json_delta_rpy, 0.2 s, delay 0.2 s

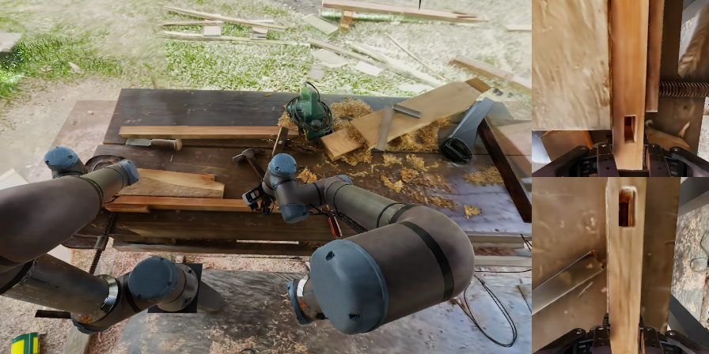R 294 -6 40, 1 21 -98, -100 4 0, 31. L 310 641 38, 0 20 -98, -100 4 0, 34. Camera -109 -12 970, 50 -1 -87, 0 -100 1

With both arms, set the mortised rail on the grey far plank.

{"right": {"position": {"x": 0.3, "y": 1.1, "z": 10.6}, "grip": 0.00}, "left": {"position": {"x": -0.5, "y": 0.0, "z": 9.2}, "rotation": {"roll": 0.0, "pitch": 0.1, "yaw": 0.0}, "grip": 0.00}}
